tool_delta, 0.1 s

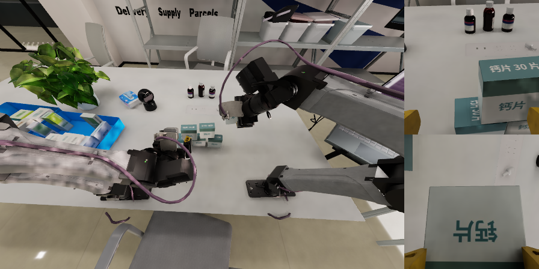R 153 334 340, -11 84 54, -10 -55 83, 64. L -101 388 254, 6 25 97, 100 -1 -6, 79. Camera 547, 1 82 58, 100 -1 0

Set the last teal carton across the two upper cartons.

R532508469498485442489 L528429494502474501501
